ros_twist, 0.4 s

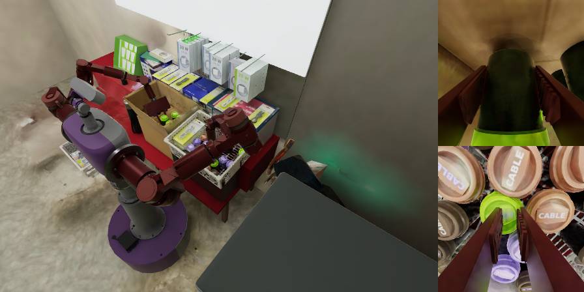R 416 -276 90, 7 -1 -100, 87 50 6, 13. L 473 223 41, -14 -62 -77, 97 -23 0, 43. Camera -185 -802 1137, 50 41 -76, 63 -77 0

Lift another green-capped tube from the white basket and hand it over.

right_twist: {linear: {x: 0.005, y: 0.002, z: -0.006}, angular: {x: 0.01, y: -0.01, z: 0.00}}
right_gripper: {position: 0.013}
left_twist: {linear: {x: 0.000, y: 0.000, z: 0.000}, angular: {x: 0.00, y: 0.00, z: 0.00}}
left_gripper: {position: 0.035}
